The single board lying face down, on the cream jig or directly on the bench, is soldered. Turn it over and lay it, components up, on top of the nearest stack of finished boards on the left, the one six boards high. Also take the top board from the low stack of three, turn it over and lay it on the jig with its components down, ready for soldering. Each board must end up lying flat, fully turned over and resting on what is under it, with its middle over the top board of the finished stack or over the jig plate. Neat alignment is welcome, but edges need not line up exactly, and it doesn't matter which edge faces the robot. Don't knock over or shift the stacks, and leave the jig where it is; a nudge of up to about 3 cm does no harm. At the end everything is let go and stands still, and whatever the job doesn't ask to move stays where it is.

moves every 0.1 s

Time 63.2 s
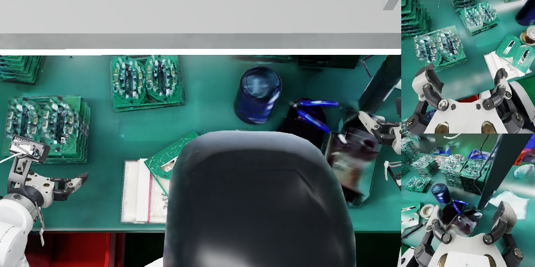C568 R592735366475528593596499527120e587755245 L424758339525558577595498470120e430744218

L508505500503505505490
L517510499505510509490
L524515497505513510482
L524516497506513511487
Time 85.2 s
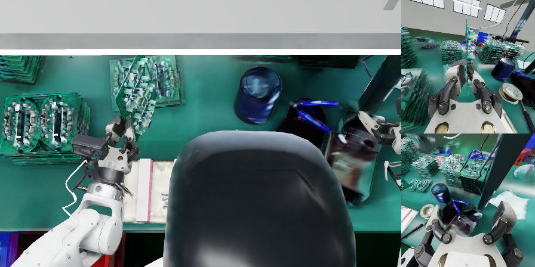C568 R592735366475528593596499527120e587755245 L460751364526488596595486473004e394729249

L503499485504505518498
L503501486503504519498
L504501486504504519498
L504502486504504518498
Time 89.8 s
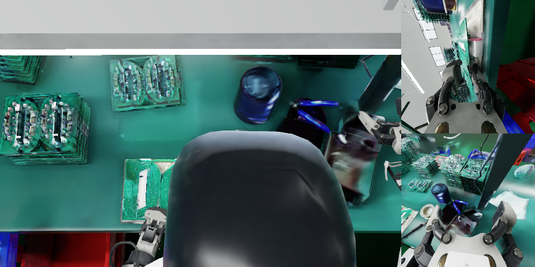C568 R592735366475528593596499527120e587755245 L476793321527535590490594466022e395730243

L500503499492500503506
L499502499492500503500
L497500494495500501500
L495498489
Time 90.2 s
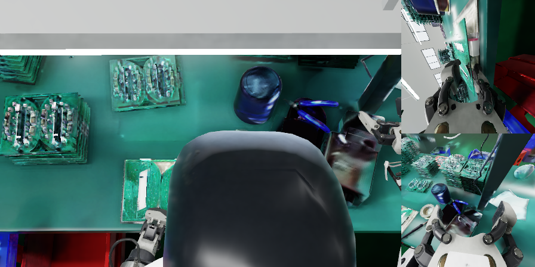C568 R592735366475528593596499527120e587755245 L476794319526543586488590458026e393728243

L493498482
L493497477
L492487475499500501519
L492479475499500501519
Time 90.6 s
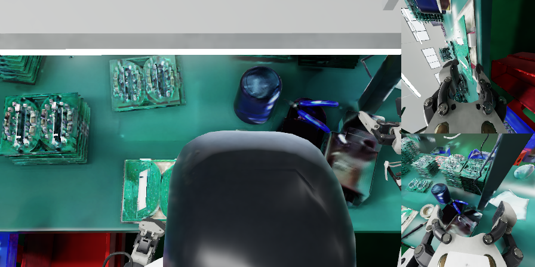C568 R592735366475528593596499527120e587755245 L473789311526543587488590459038e390723240

L494466478497500500540
L495457481495500501538
L499470490497500500525
L501491496499500499508
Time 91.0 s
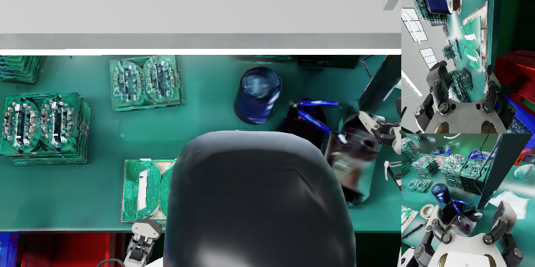C568 R592735366475528593596499527120e587755245 L472777306526546585488589456080e385716240

L499501498
L499502498
L499502498
L499501498
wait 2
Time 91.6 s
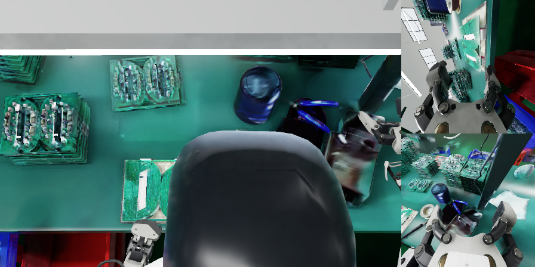C568 R592735366475528593596499527120e587755245 L471777305525547585488588455080e385715239

hold
hold
hold
hold
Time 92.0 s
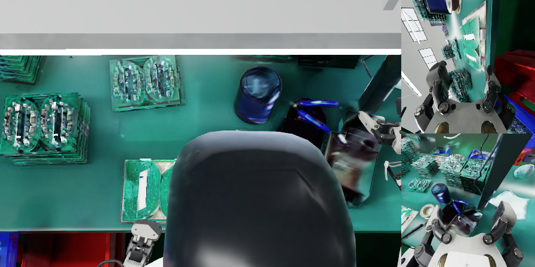C568 R592735366475528593596499527120e587755245 L471777305525547585487588455080e385715239

hold
hold
hold
hold
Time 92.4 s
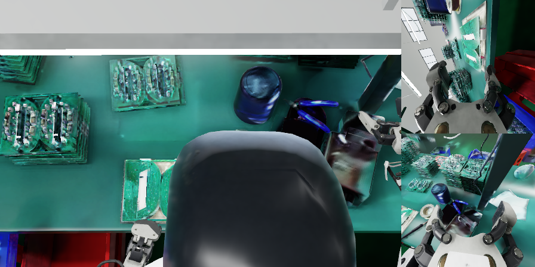C568 R592735366475528593596499527120e587755245 L471777305525547585487588455080e385715239

hold
hold
hold
